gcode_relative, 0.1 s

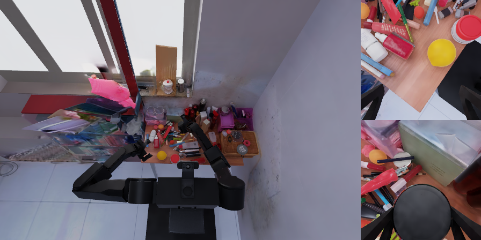R 573 15 106, 53 45 -72, 64 -76 0, 68. L 340 263 135, 33 -47 -82, -82 -58 0, 98. Camera -155 45 1352, 53 -1 -85, 2 -100 2

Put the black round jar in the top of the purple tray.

T1 G91 G1 X-7.3 Y-11.1 Z6.3 A-0.1 B0.1 C-0.6 S45.3
T2 G91 G1 X0.0 Y0.0 Z0.0 A0.0 B0.0 C0.0 S99.0
